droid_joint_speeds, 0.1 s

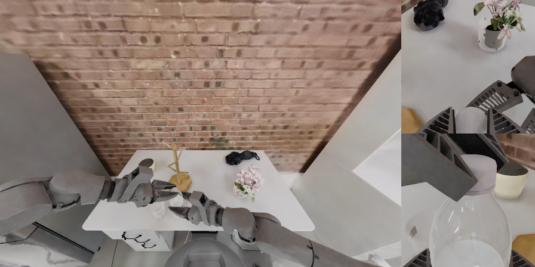R joints -55 -48 -51 -130 24 -22 0, 342 145 130, 43 80 -42, 88 -48 0, 70. L joints 125 71 -51 -138 -48 22 -32, 341 144 226, 35 -68 -64, -89 -46 0, 30. Base. Camera 51 26 721, 84 -1 -54, -1 -100 0

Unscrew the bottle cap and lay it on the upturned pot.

[-0.19, 0.16, -0.06, -0.14, -0.15, -0.17, -0.46, 0.76, 0.09, -0.30, 0.03, -0.41, -0.14, 0.26, 0.58, 1.00, 0.000, 0.000, 0.00]
